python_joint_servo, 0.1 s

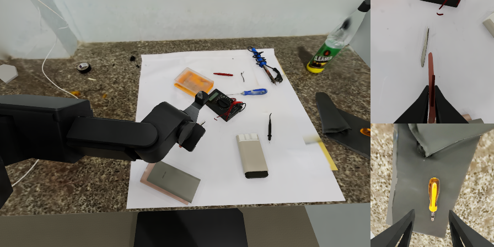R joints -65 70 83 -47 4 72 -20, 461 -618 85, 6 18 -98, 93 -36 -1, 49. L joints 51 -24 -94 121 48 60 -70, 430 16 82, 28 -23 -93, -61 -79 1, 8. Torso joints 45. Base. Camera 219 26 516, 50 0 -87, 0 -100 0
right.servo_j([-1.139, 1.214, 1.453, -0.818, 0.068, 1.261, -0.344])
right.gripper.move(0.049)
left.servo_j([0.888, -0.423, -1.641, 2.107, 0.837, 1.045, -1.224])
left.gripper.move(0.008)
torso.move(0.045)
base.move(0.000, 0.000, 0.000)

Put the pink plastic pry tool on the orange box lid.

right.servo_j([-1.139, 1.213, 1.425, -0.860, -0.014, 1.286, -0.226])
right.gripper.move(0.052)
left.servo_j([0.909, -0.423, -1.580, 2.043, 0.916, 0.935, -1.195])
left.gripper.move(0.000)
